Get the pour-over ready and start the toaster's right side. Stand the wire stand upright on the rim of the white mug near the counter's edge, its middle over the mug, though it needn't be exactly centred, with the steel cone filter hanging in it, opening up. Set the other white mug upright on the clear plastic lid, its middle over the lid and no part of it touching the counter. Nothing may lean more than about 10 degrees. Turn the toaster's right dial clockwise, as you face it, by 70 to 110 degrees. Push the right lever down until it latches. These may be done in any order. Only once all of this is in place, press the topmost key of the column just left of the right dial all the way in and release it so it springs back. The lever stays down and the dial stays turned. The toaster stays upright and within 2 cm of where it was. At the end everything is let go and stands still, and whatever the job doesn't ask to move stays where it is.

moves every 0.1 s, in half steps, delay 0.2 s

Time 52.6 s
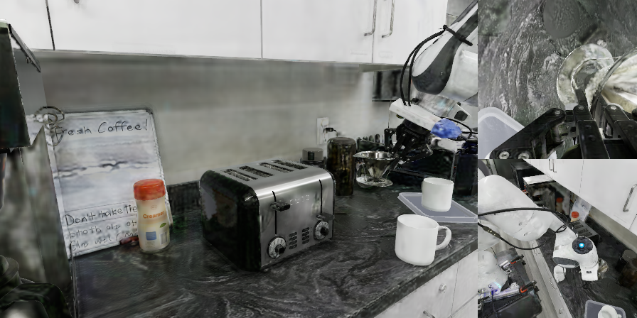C513 R606552449468589531437455564013e647426340

R505474406497440494490
R505482408499440494490
R503486410498440496490
R503490410498440496490
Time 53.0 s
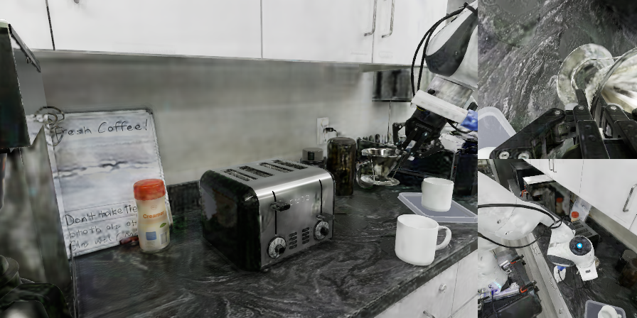C513 R605547437461590520420456541012e653423331

R500494411498440496490
R500496413498438498490
R500496415498438498490
R498496417500438500490e510494467
